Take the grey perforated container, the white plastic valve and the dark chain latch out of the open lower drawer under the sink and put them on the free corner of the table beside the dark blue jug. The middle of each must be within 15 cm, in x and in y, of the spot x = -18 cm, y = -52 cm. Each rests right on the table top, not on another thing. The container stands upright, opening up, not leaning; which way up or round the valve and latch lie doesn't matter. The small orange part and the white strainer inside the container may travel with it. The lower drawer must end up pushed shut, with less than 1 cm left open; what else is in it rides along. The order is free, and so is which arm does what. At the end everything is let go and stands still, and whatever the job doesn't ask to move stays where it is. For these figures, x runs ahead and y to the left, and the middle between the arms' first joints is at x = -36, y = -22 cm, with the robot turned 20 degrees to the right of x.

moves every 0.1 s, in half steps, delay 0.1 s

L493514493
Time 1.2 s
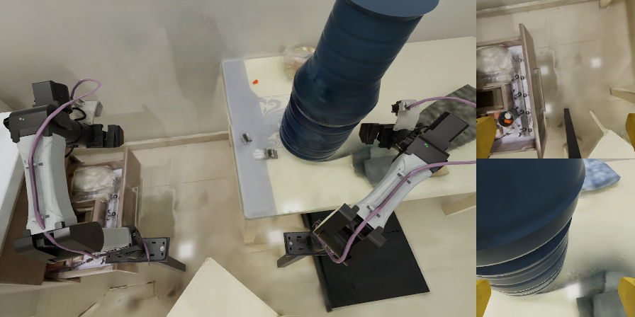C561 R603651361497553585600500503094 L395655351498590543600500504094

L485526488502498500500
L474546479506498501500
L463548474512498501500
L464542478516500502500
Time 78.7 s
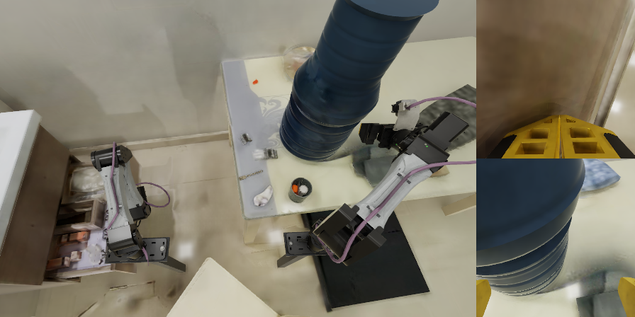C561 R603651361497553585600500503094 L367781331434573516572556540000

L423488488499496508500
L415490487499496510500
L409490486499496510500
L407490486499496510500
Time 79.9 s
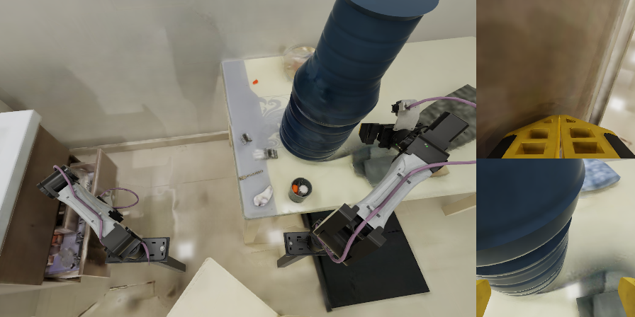C561 R603651361497553585600500503094 L337784324436575515574555539000

L388468498503496512500
L386466498503496512500
L384466498503496512500
L386464498503496512500
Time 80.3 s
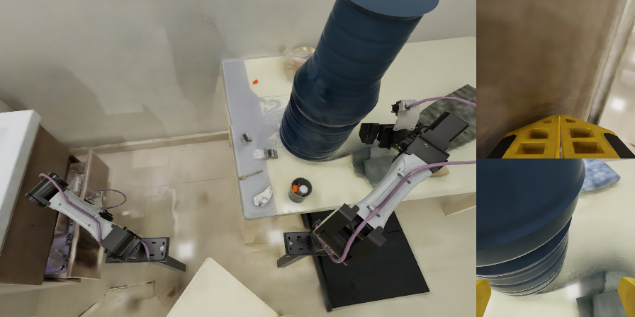C561 R603651361497553585600500503094 L326785323437576515574554539000

L388462498505496513500
L398460497505496513500
L406458498504496515500
L416458499502496514500
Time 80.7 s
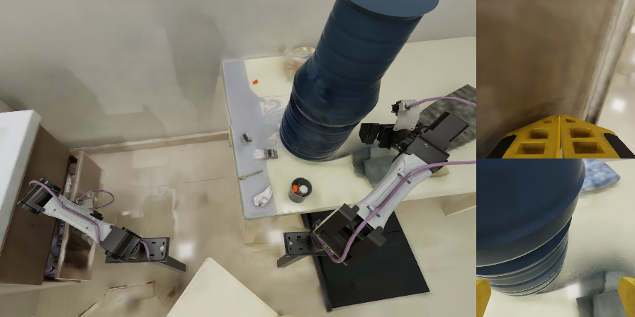C561 R603651361497553585600500503094 L316786322437576515575554539000

L422456500502496514500
L426456500504494515500
L428456498504494515500
L430454499504494515500
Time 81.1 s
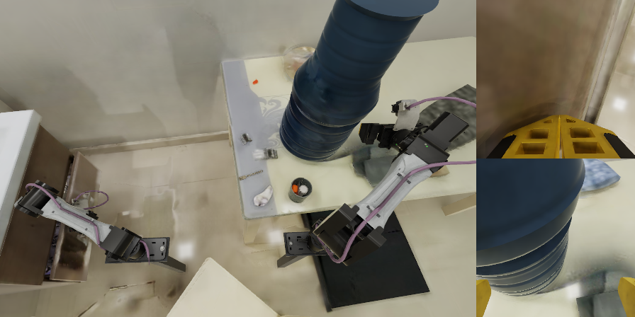C561 R603651361497553585600500503094 L312786322438577515575553538000

L430452499504494517500
L434452499504492517500
L436450499506492519500
L460450502506492519500
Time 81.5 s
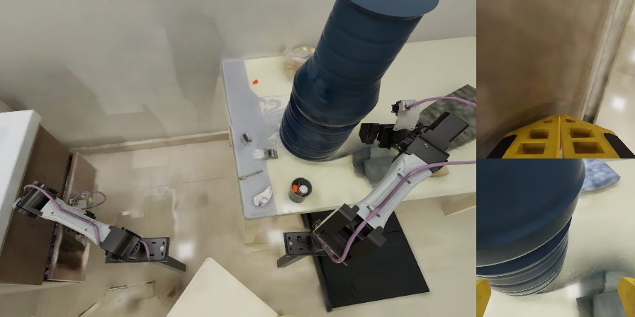C561 R603651361497553585600500503094 L310787322439578515576553538000

L481450504506492519500
L507440509506492519538
L533434514504492515538
L522434518506492515521
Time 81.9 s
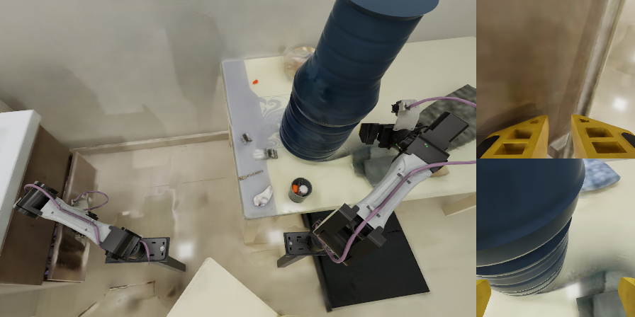C561 R603651361497553585600500503094 L314785321438577515576553538027

L522420520508492517540
L524410517508490519540
L523408513506488517538
L513414513506488517518
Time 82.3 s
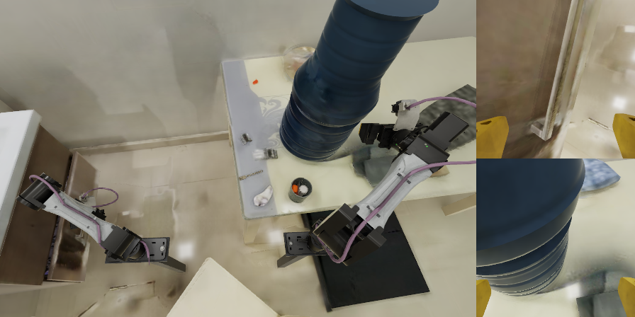C561 R603651361497553585600500503094 L325778323438577516576554536080

L491430513508488515510
L483444504507488513500
L478460500507488511500
L478470500505490511500
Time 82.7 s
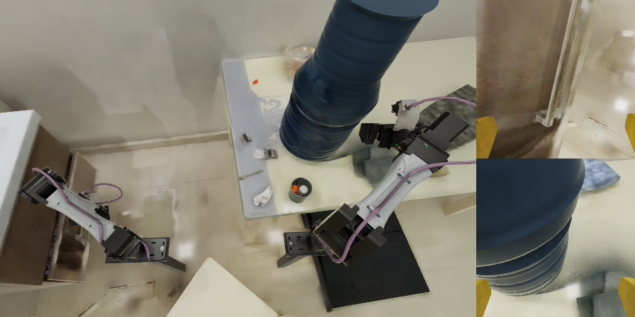C561 R603651361497553585600500503094 L329771325436575517574555537094

L480474500505490509500
L478474500503490510500
L478474500503492508500
L478474500503492508500
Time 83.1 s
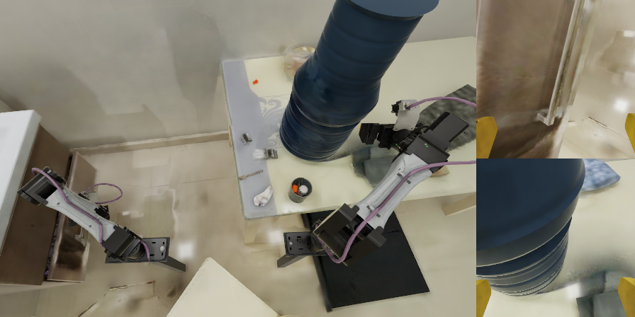C561 R603651361497553585600500503094 L328771324436575516574556538094

L478474500505492509500
L480474502505492509500
L480474502505492509500
L480474502505492509500
L480474502505492509500
L479474504505492509500
L482476502503494508500
L486484502501496506500
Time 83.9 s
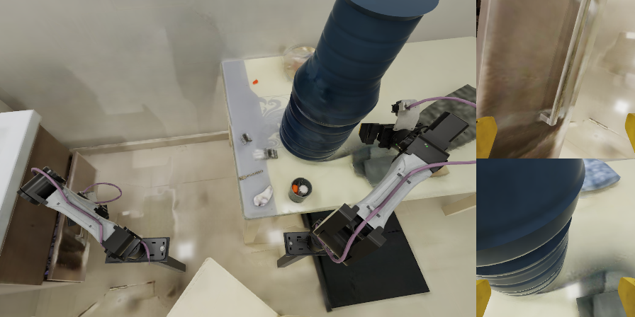C561 R603651361497553585600500503094 L327769324434574516572556540094

L490490499
L492492499
L492492499
L492492501
L492492501
L492492499
L492492499
L492492499
L492492501
L492492501
L492492501
L492492501
L492492501
L492492501
L494492501
L494494501
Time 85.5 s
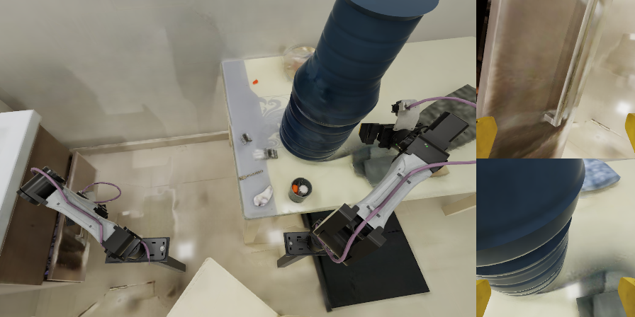C561 R603651361497553585600500503094 L327768324433573515571557540094

L496496502
L496498502
L498498502
L498498502
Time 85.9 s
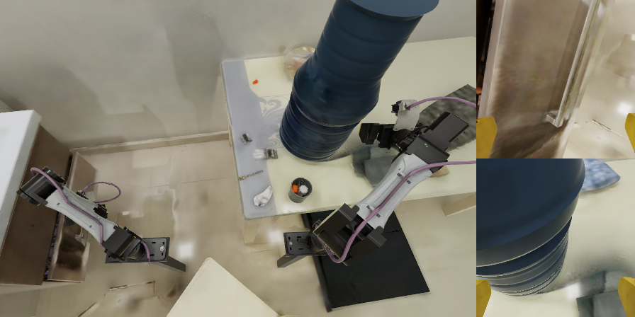C561 R603651361497553585600500503094 L326768324433572515571558541094

L498498502
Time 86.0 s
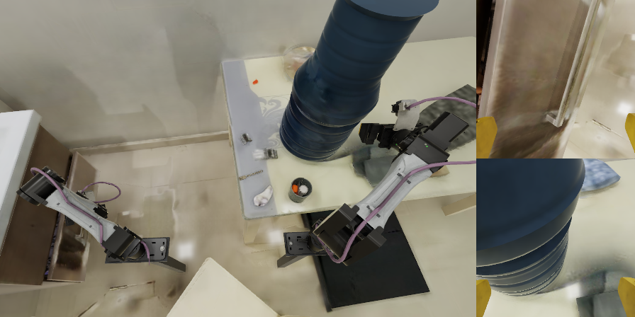C561 R603651361497553585600500503094 L326768324433572515571558541094

done
